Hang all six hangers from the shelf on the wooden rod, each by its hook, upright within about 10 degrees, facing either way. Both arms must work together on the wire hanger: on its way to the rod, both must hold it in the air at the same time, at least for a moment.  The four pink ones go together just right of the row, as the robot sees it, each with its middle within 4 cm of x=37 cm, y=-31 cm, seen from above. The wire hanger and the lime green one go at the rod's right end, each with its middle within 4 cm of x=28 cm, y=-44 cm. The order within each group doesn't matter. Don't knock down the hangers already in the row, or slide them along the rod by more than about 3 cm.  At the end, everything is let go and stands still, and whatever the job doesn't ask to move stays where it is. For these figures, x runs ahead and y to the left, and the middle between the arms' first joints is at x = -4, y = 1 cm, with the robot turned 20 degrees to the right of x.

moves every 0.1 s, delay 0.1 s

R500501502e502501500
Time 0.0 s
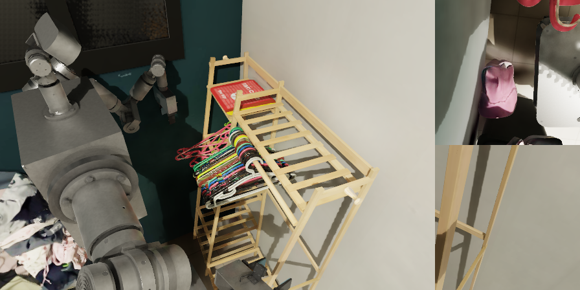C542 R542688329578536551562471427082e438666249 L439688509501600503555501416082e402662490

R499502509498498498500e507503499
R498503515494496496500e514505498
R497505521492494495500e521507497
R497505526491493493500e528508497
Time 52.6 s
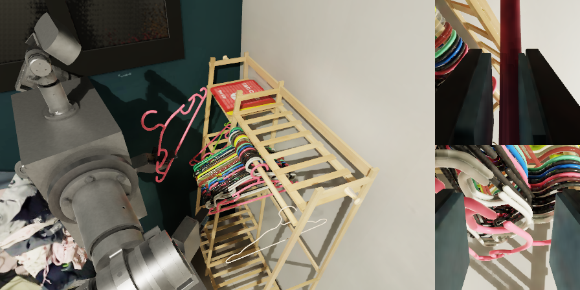C542 R489697383546500589499400500030e492677272 L460672430591458503468426440008e335679427

R495496507501498496500e502501507
R478488524505491485500e509503526
R459480540510483473500e516502548
R444477545513477464500e521498561
R441480538514475461500e522492563
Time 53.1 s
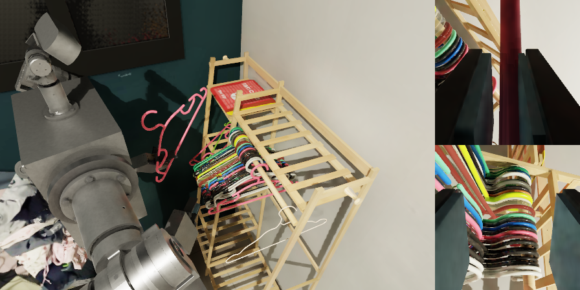C542 R473690397520475595465408483030e497677287 L460672430591458503468426440008e335679427

R449487527512478466500e518488554
R469494515508486478500e511491535
R489499505503495492500e504496513
R498500501
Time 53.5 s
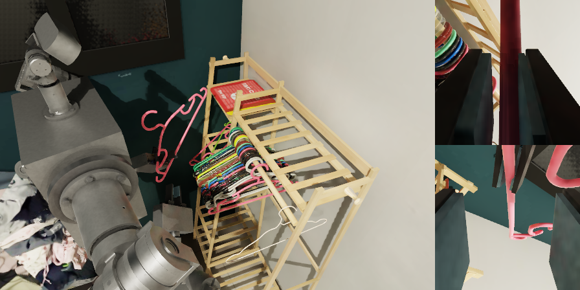C542 R459686404489462592443427463030e502675304 L460672430591458503468426440008e335679427

hold
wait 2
R497497514e497499511
R490489543501500499500e489496534
R484480563e483492549
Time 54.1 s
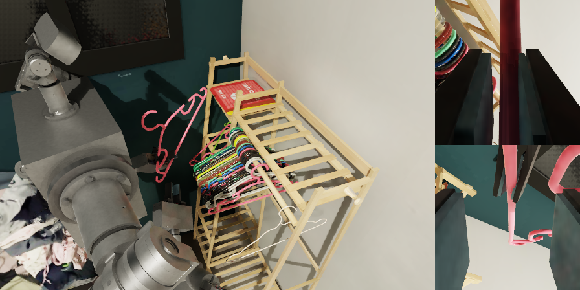C542 R458686409489462592442427463030e501674308 L460672430591458503468426440008e335679427

R486479551e485491540
R492488521e494496517
R498498504
hold
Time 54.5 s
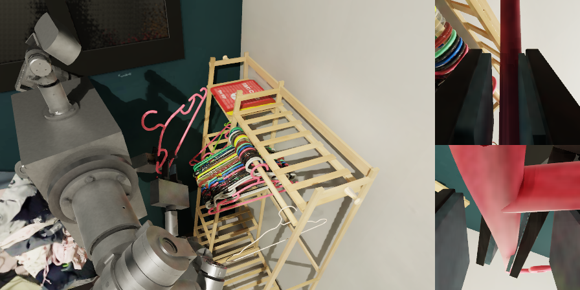C542 R453680426488461591442428462030e497672321 L460672430591458503468426440008e335679427

hold
hold
R500500500500499500470
R501500500500499500470
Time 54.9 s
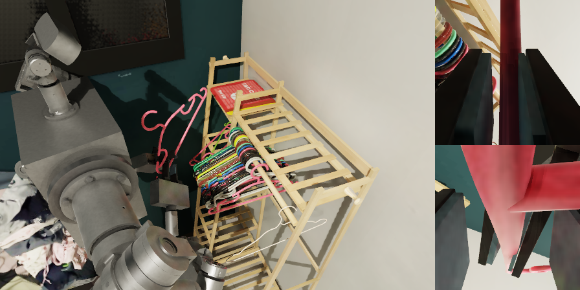C542 R453680426488461591442428462023e497672321 L460672430591458503468426440008e335679427

R501500500500500500485
R500500500500500500494
R500500500500500500494
R500500500500500500494
L499500500500500500534
L500500500500500500534
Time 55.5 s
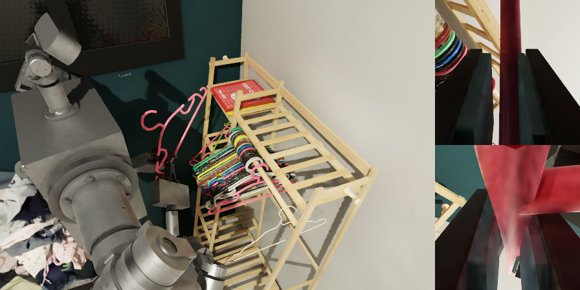C542 R454680426488461591442428462007e497672321 L460672430590458503468427440013e335679427

L500500500500500500524
L500500500500500500505
hold
hold
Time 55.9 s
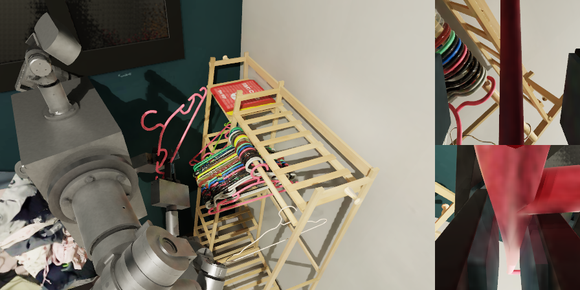C542 R454680426488461591442428462007e497672320 L460672430590458503468427440041e335679427

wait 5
R503506492500501501494e499503494
R509521470498502505494e499510477
R514539441496504510494e499517455
R516550415494505513494e496518437
R511552392492505515494e493515423
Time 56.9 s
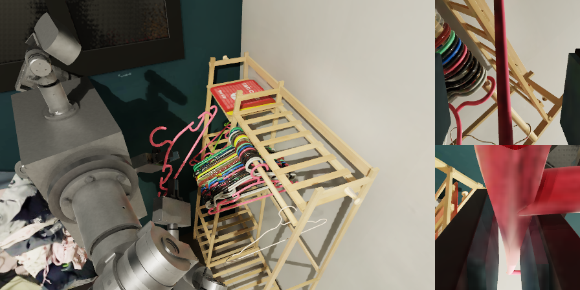C542 R459691408496463593448422466007e496676307 L460672430590458503468427440041e335679427

R506543383492505516494e490507419
R501531380492504517494e488499419
R498517391493504515494e489491429
R497507414494503511494e492488445
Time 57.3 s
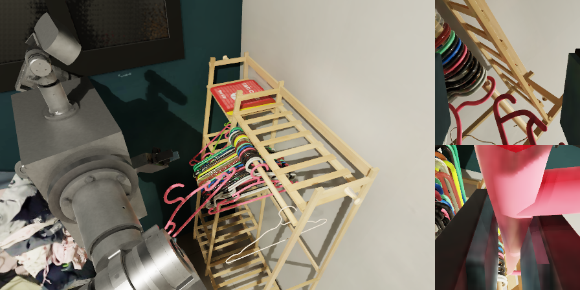C542 R461706353511474596469407479008e492678274 L460672430590458503468427440041e335679427

R498503449495502506494e496491467
R499500480498501502494e498496488
R499500496
hold
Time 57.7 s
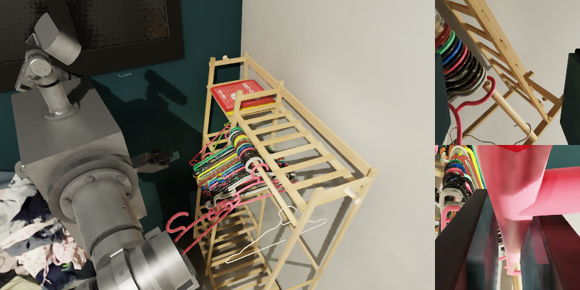C542 R460707340514479597474405483008e491675263 L460672430590458503468427440041e335679427

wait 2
R510504512500502500494e503501506
R537514543499506498494e509504521
R569518576498512498494e516506538
R594511594499517500494e521504550
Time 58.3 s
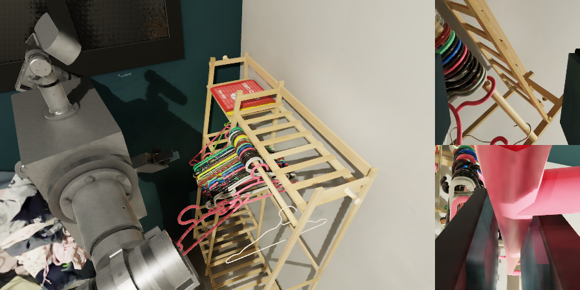C542 R476713357523482596472405489008e494676271 L460672430590458503468427440041e335679427

R597498590501517504494e521500552
R586487575503515506494e518497545
R552487545503508504494e511497528
R521493518502503502494e504498512
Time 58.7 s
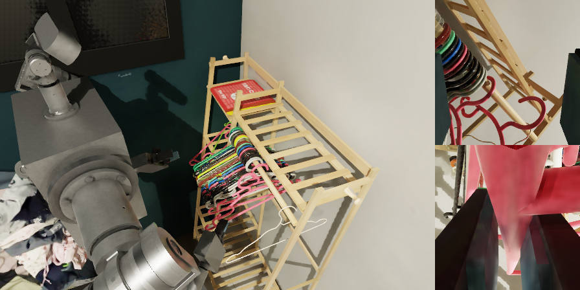C542 R509711386543482588476403492008e500677287 L460672430590458503468427440041e335679427

R503499503
R500500500
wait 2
R504502504
R509503507
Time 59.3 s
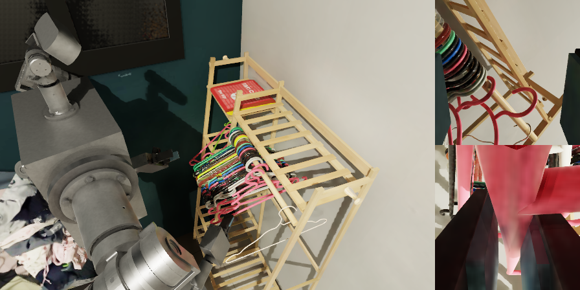C542 R512710389544482588477403492008e501676290 L460672430590458503468427440041e335679427

R508502507500501499494
R507503509499501500494
R507503511499500502494
R505501507
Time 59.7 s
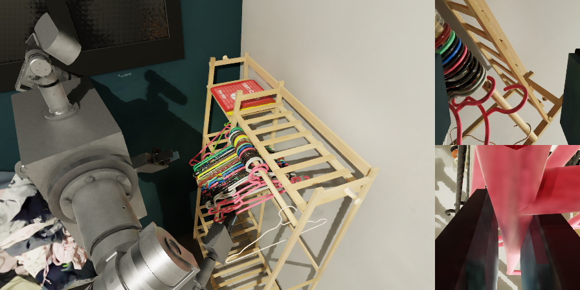C542 R515712393545483588478403493008e501676293 L460672430590458503468427440041e335679427

R500501505499500503494
R497502507498500506494
R494501506498500507494
R490500503497500508494
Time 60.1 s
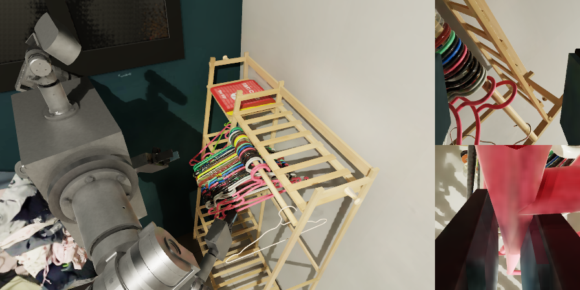C542 R515713396546488588483402495008e502676293 L460672430590458503468427440041e335679427

R490501501497500508494
R492501500498500507494
R494502499498500507494
R495503499498500506494
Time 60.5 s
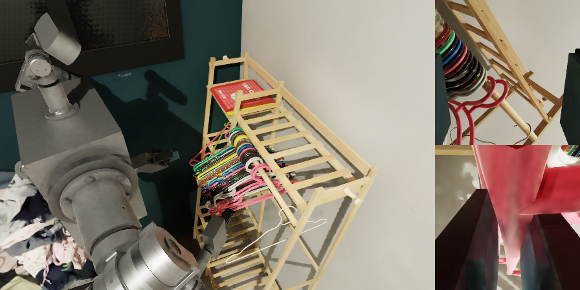C542 R511713396547496588495400498008e503676291 L460672430590458503468427440041e335679427

R498502499499500503524
R500500499500500501524
R500500500500500500516
hold
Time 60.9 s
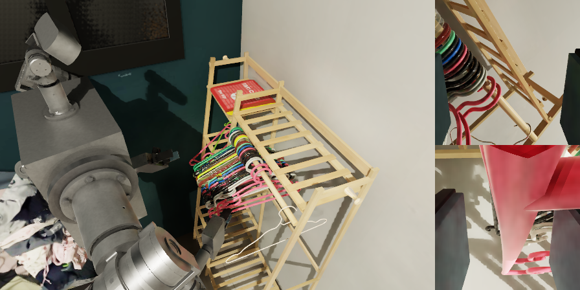C542 R510714396547499588499400500030e503675289 L460672430590458503468427440041e335679427

hold
hold
R497500494
R495500489
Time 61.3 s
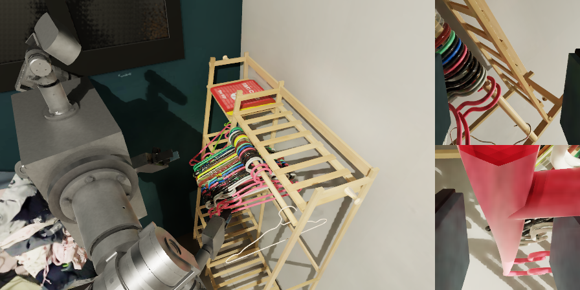C542 R510713395547499588499400500030e503675289 L460672430590458503468427440041e335679427

R496501491
R496500490
R495498488
R496499491
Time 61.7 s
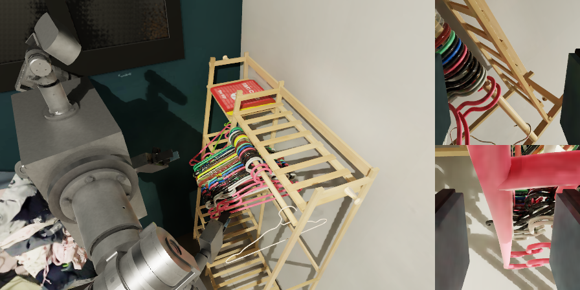C542 R509713391547499588499400500030e503675286 L460672430590458503468427440041e335679427

R489490489
R481480485
R475475483
R472473482
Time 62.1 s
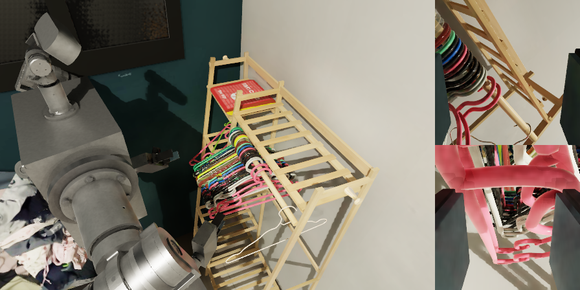C542 R502707386547499588498400500030e502675280 L460672430590458503468427440041e335679427

R473475485
R475477487
R486487493
R497498498
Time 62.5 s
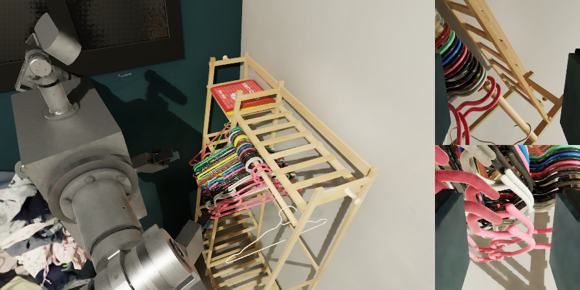C542 R491697380547499588499400500030e499675274 L460672430590458503468427440041e335679427

hold
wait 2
L502502502500500501500e500500500
L507505507503498504500e502500499
L513509515506496507500e504501498
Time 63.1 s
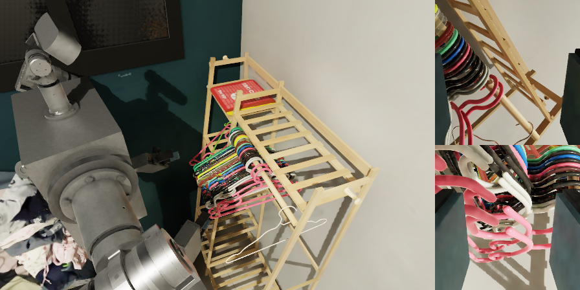C542 R491696380547500588499400500030e498676273 L461673431591459504470426439041e335679427

L518513524508494510500e507501496
L520518532510493513500e510501495
L519521540510491515500e511501494
L515524547510489517500e512501494
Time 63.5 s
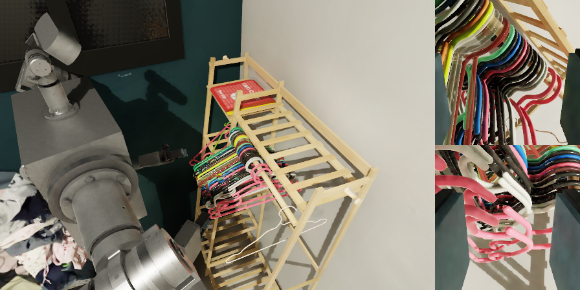C542 R491696380547500588499400500030e498676273 L469681442597476508489432428041e338679425

L510525553510488518500e513501493
L504526557509488519500e514501493
L496526558508487520500e514500493
L489525556507487520500e513500493
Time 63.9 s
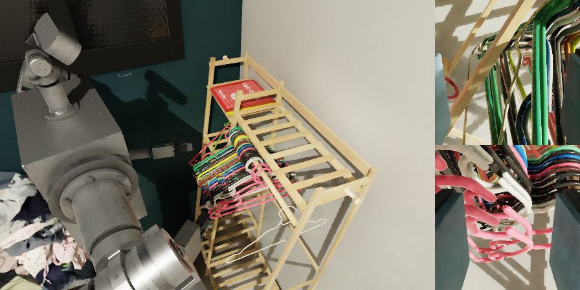C542 R491696380547500588499400500030e498676273 L472693465597502523521444420041e344680422

L483523551504488518500e512500494
L480520544503489515500e511500494
L481515534502491512500e509500495
L484511525500493510500e507500497
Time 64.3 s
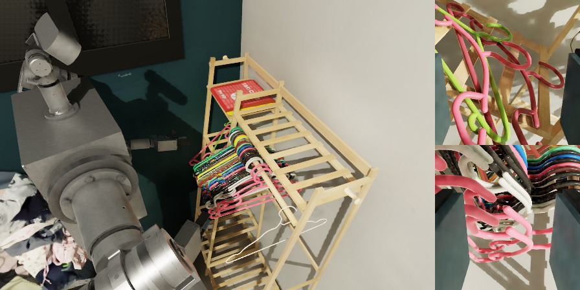C542 R491696380547500588499400500030e498676273 L464703486588525540547458423041e349679420

L490506514500496506500e504500498
L497501505e501500500
hold
hold
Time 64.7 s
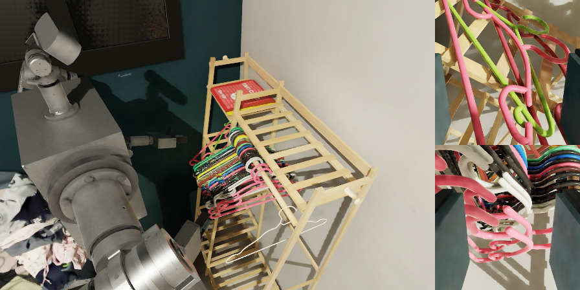C542 R491696380547500588499400500030e498676273 L461706491584531545554462425041e350679419

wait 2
L503502498499501500500e501501502
L512510493496502502500e505504509
L522517489492503505500e511508519
L528523487490504507500e516511527
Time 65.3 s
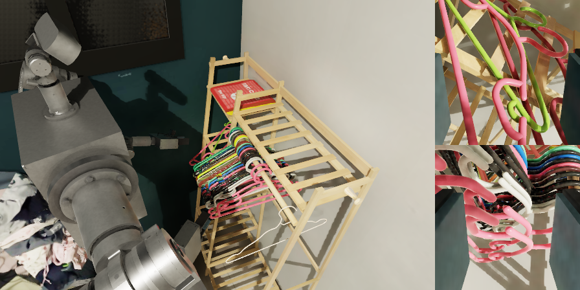C542 R491696380547500588499400500030e498676273 L464709489583536542554460426041e352681422

L529527488490503510500e520511533
L526527494491501512500e524510538
L520525503494497513500e526508542
L513521513497494514500e526505543
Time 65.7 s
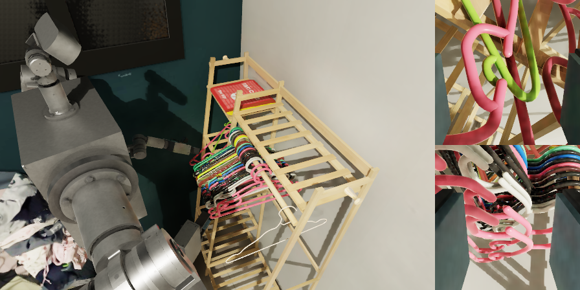C542 R491696380547500588499400500030e498676273 L475721485576555534560458432041e361685436

L507514522501491513500e527501541
L502506529504489511500e524499536
L500501530505490508500e521497532
L499497527505491505500e515496524
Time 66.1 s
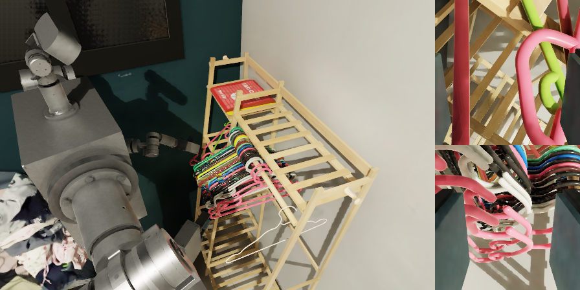C542 R491696380547500588499400500030e498676273 L477727495559567544576471442041e371686452

L498497517504494503500e510497514
L500498506e504499506
hold
hold
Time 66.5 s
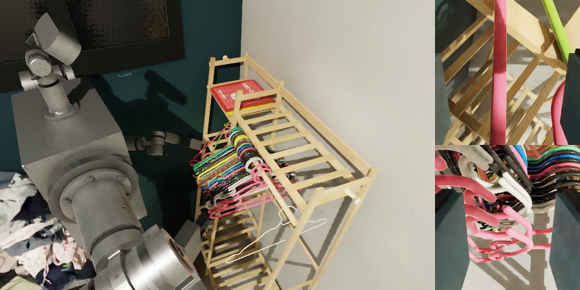C542 R491696380547500588499400500030e498676273 L476726501554567551581476446041e375685458

hold
hold
L502504502500500500486
L504508505500500500486
L505509506500500501494
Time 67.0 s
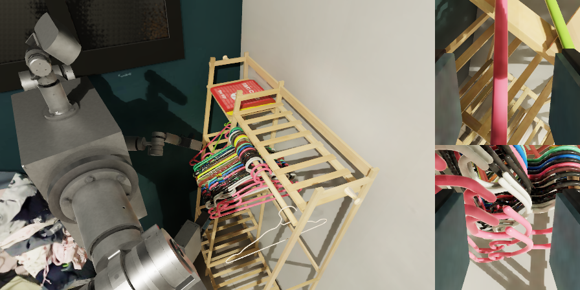C542 R491696380547500588499400500030e498676273 L477727501553567551581476446030e375685458

L504510505
L505510505
L504510506
L505508506
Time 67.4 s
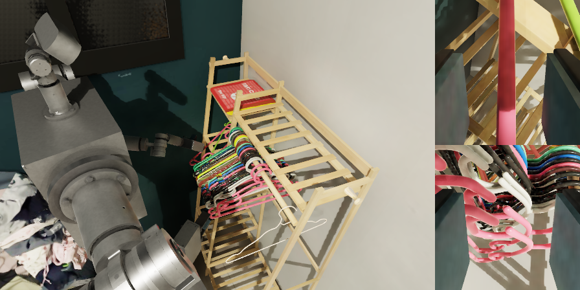C542 R491696380547500588499400500030e498676273 L479732504553568551581477446027e377684460

L506508506
L506507506
L505505505
L503504503
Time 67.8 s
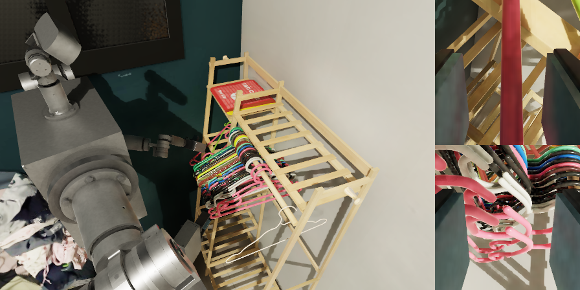C542 R491696380547500588499400500030e498676273 L481735506553568551581477446027e379683462

L503503502
L502501501500500500473e502499506
L500500501500500500473e500499506
L500500501500500500488
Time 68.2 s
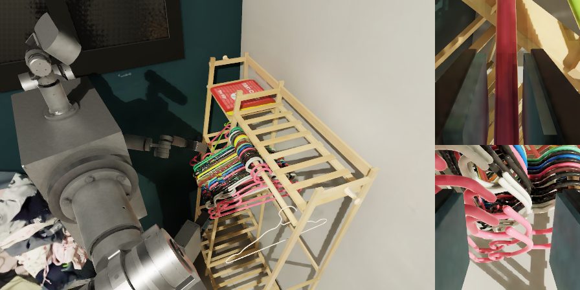C542 R491696380547500588499400500030e498676273 L482736507553568551581477446010e380683463

L500500500500500500493
L500500500500500500493
L500500500500500500493
L500495500499500499493
L499491500499500498493
L497487499499500494493
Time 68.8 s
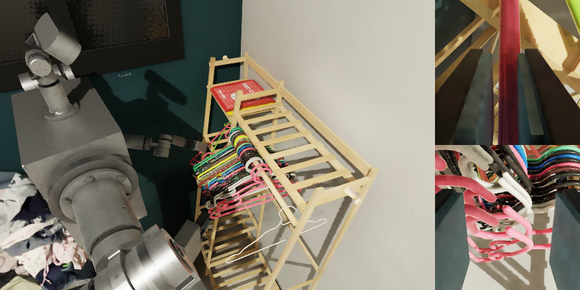C542 R491696380547500588499400500030e498676273 L482734507554567550581475447008e378683463

L496484499498500491493
L494482499496500488493
L492482499495500486493
L490483500495500485493
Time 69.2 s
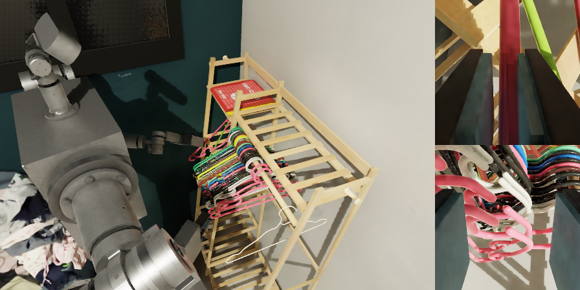C542 R491696380547500588499400500030e498676273 L480726507566559547575458448008e370684463

L490483499496500485493
L491489498496500488493
L493491500496500490493
L496496500499500495493
